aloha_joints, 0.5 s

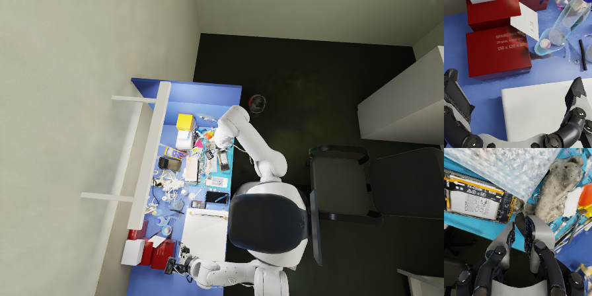R joints -128 63 66 -119 18 0 -2, 276 -429 73, 14 -5 -99, 60 -79 12, 12. L joints 89 -84 -93 -126 79 -7 -64, 456 244 191, 80 -11 -59, -15 -99 -2, 121. Camera 212 -44 1329, 3 -30 -95, -100 -9 -1
[1.552, -1.472, -1.619, -2.204, 1.378, -0.119, -1.125, 1.00, -2.237, 1.091, 1.154, -2.071, 0.310, 0.006, -0.031, 0.10]

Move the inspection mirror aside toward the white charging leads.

[1.552, -1.472, -1.619, -2.204, 1.378, -0.119, -1.125, 1.00, -2.271, 0.975, 1.073, -1.859, 0.176, -0.111, -0.039, 0.10]
